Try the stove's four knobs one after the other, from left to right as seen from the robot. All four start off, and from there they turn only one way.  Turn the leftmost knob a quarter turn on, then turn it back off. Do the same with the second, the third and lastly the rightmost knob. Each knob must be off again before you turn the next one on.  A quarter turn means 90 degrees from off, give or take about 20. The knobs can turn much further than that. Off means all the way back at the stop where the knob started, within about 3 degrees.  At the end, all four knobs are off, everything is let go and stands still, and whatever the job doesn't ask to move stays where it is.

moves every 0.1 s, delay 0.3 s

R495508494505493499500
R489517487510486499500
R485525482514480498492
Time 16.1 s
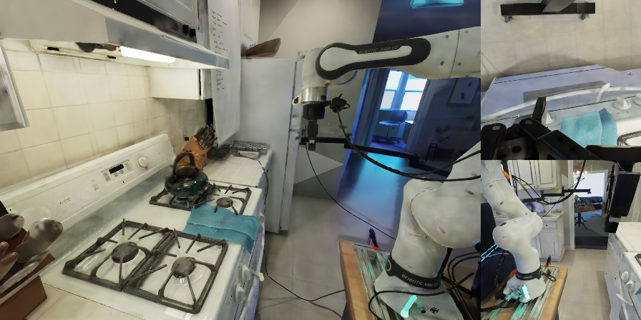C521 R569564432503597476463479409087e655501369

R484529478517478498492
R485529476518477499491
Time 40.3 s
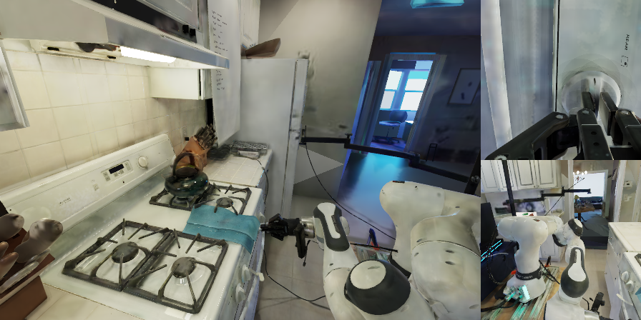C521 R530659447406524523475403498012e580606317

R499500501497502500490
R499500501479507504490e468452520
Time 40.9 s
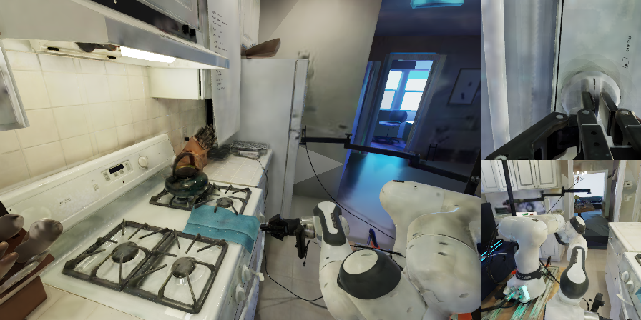C521 R530659447405523523478403510012e573599321

R499501501426521517490e481453524
R499501501425521517490
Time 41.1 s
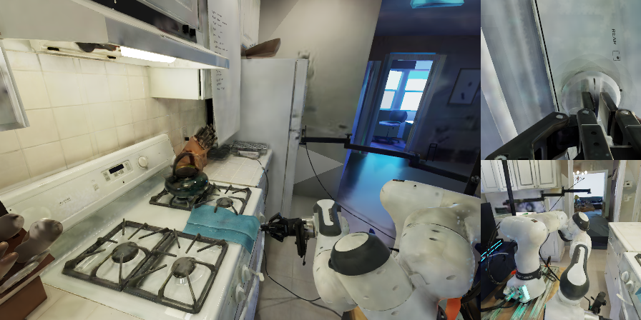C521 R530659447405523522487410541012e568592326

R499501501424520517490
R499502501443515512490e500490500
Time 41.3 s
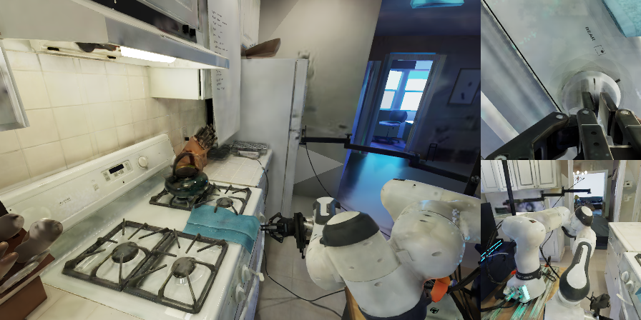C521 R530658447405523523501431572012e565586330

R499502501462510507490e503499495
R503501500479506503490
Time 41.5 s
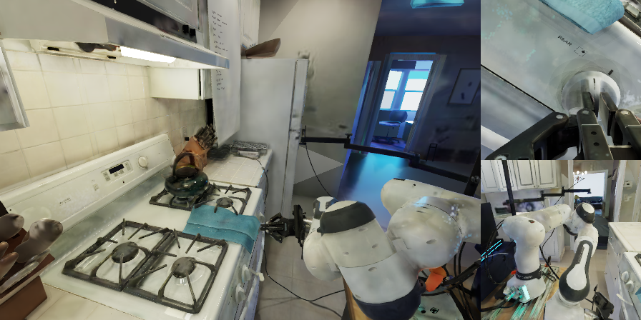C521 R530658447405522523514463592012e564583331

R506501499490503500490
R515498496494502499527e514520478
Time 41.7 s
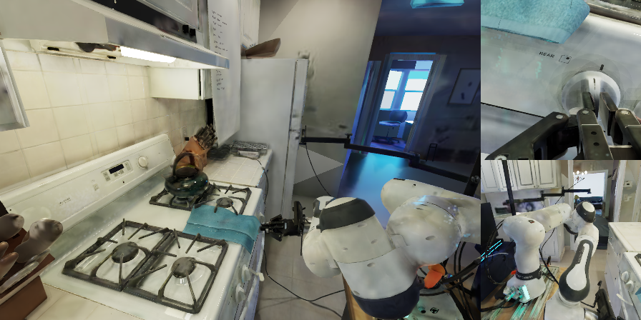C521 R530658447405522523521487597012e564582332

R524496494496502499526e518524474
R531495500496502499526
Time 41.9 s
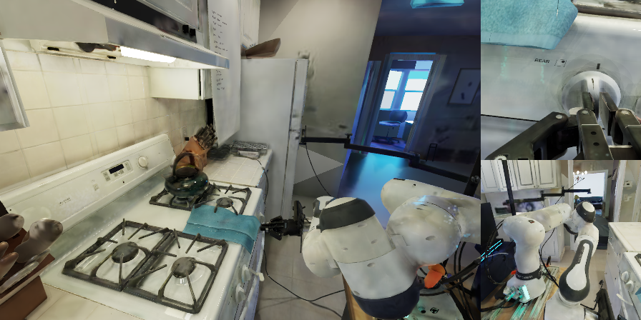C521 R530658447405522523522491597012e564582332

R533496505499500497518
R526497516499499498509
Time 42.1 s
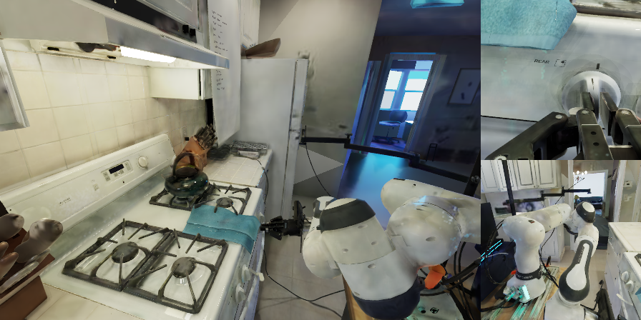C521 R532658447405521525524494597025e565585330

R520498524e498537515
R516500527e495534521
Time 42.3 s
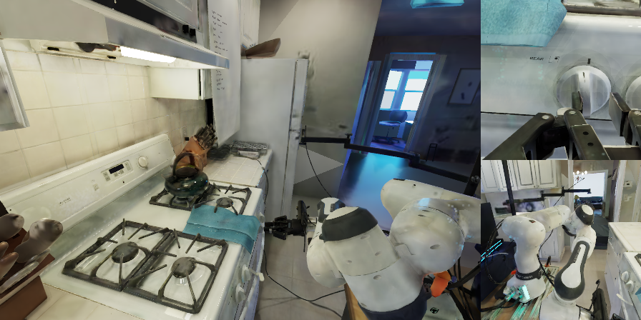C521 R536658447406522525525495597039e565587329

R509501521
R503502519
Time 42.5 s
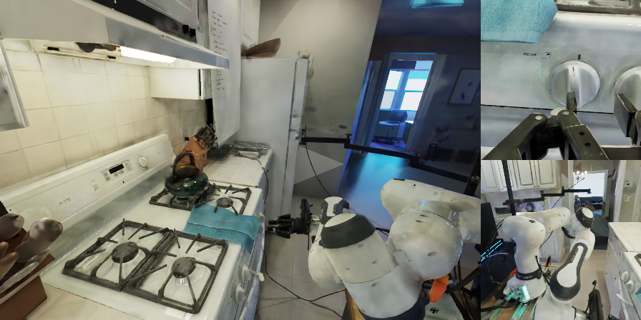C521 R540657450406522525524495597039e565592330

R499501518
R497500517500499501500
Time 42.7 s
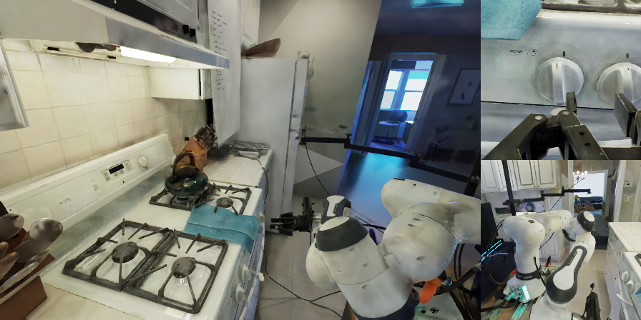C521 R542657454406523525525495597039e564595333

R498500516
R498500515
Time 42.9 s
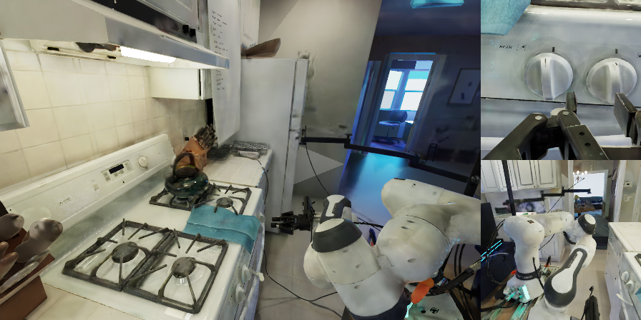C521 R543658456406523525524495597039e564598335

R498499512e495504514
R497498511e495502513
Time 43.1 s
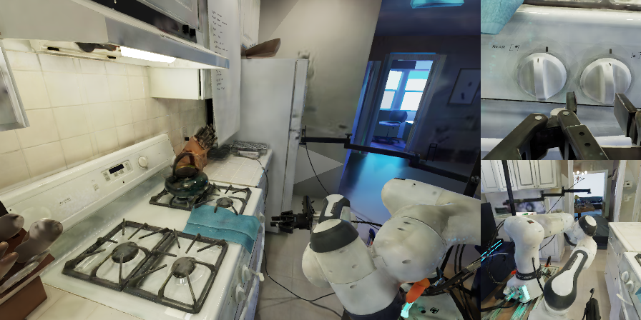C521 R543658458406522525524495597039e563599337

R497499511
R496500511
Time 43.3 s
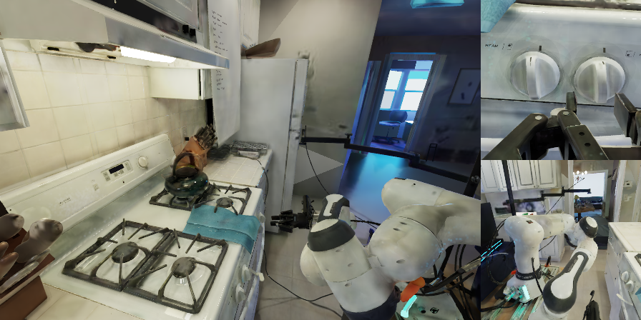C521 R543658460406522525524495597039e563600340

R497501508
R497502505
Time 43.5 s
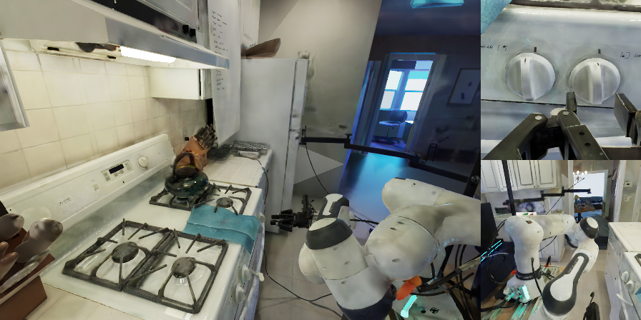C521 R543658461405521525525495597039e562601341

R497502502
R497502501
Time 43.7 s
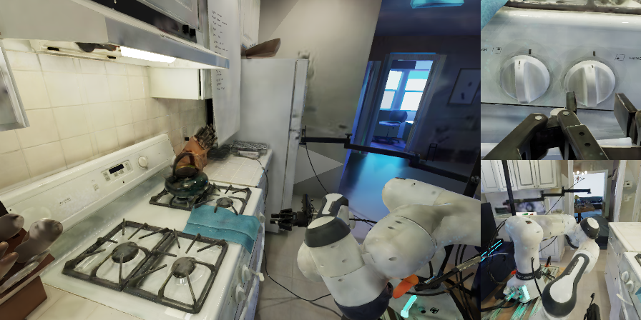C521 R543657462405520525525495597039e562601342

R497502501
R498501501
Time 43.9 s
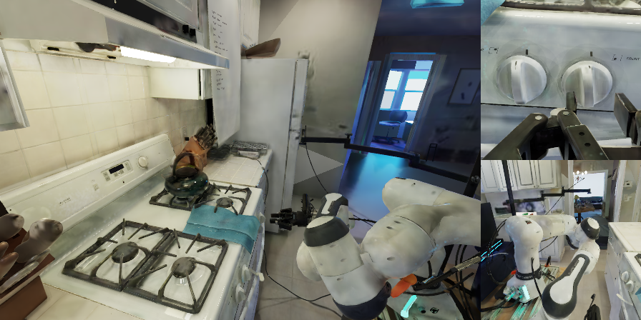C521 R543658463405520525525495597039e562601343

hold
hold
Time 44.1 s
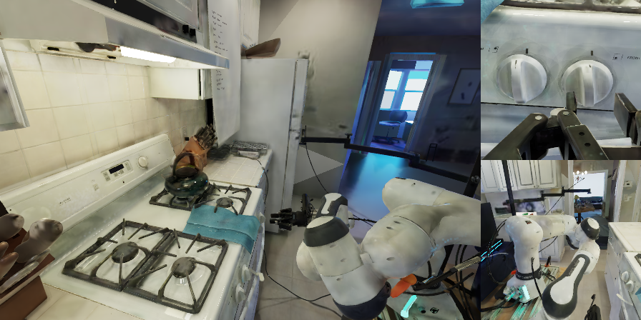C521 R542658463405521525524495597039e562601343

hold
hold
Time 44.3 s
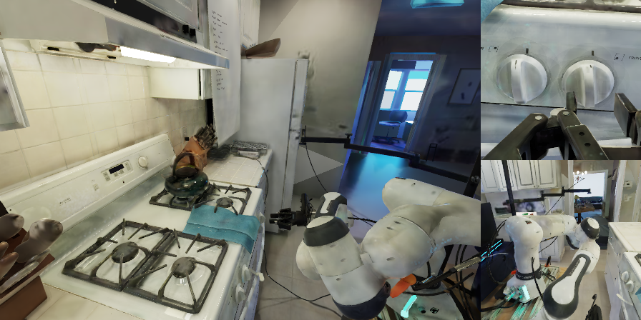C521 R542658463405522524524495597039e562601343

hold
hold
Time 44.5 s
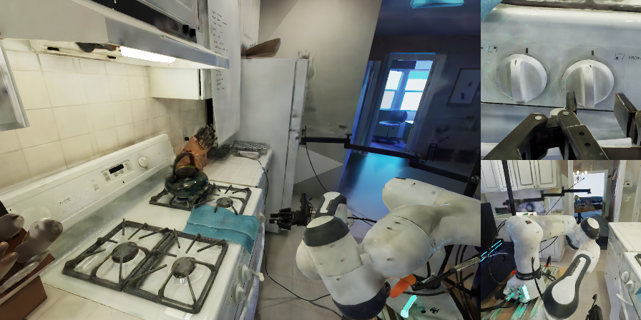C521 R542658463406522524524495597039e562601343

R488502503
R476505506
R473506507
R475506508
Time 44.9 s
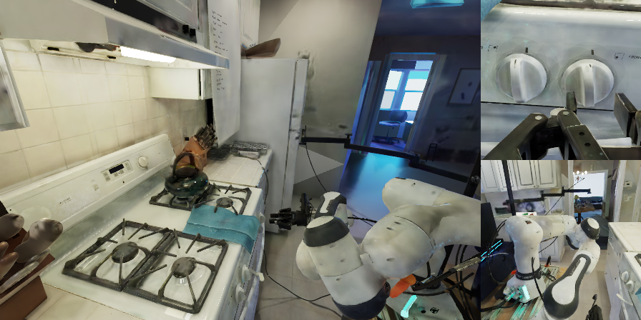C521 R542658463405522524523495597039e562601343

R484505506
R492504504
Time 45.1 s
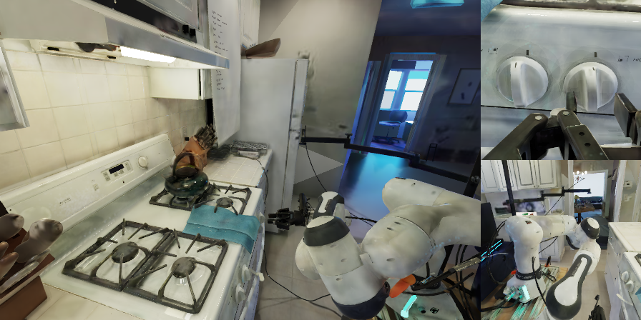C521 R538659464405522523522496597039e561601343

R498503503
R501502502
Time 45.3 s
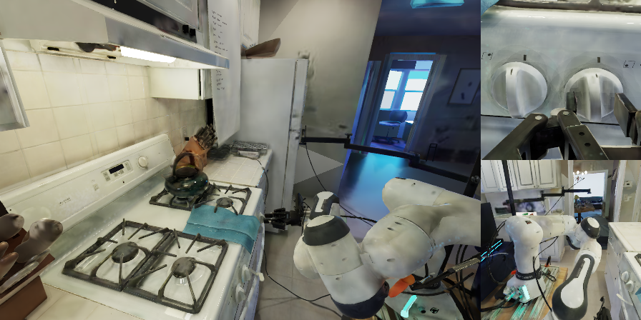C521 R534659464405521522522496597039e561601343

R502502502505500498460
R502501500509499497460
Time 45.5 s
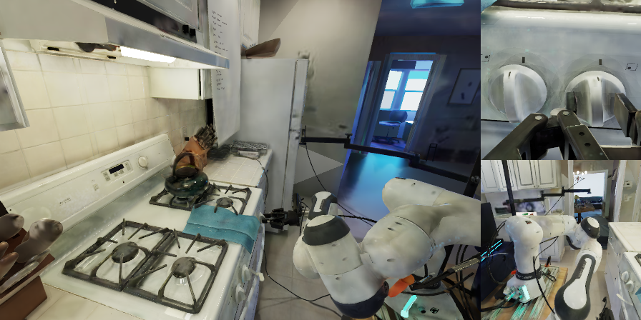C521 R534659465405521523522496597039e561601343

R501501499531494492463e507512491
R500500499551489487473e511518487
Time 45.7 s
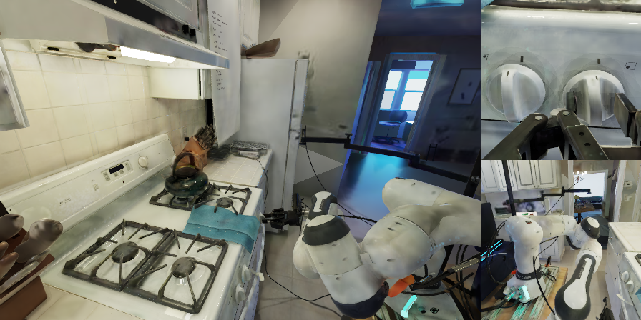C521 R534660465405522523523496597036e561601343

R499499498565485484483
R499499497571483482488
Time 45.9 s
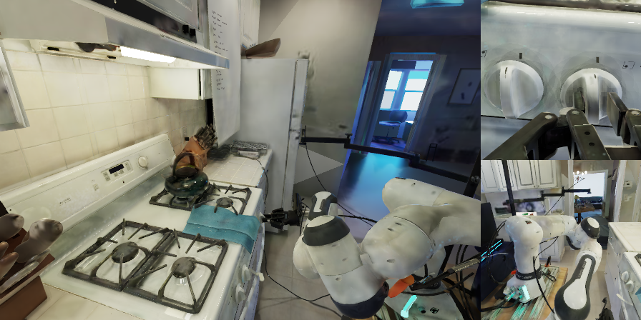C521 R535660465405523524519479596014e562602343

R498499497574482482488e506508493
R498500496576482482488e503503495
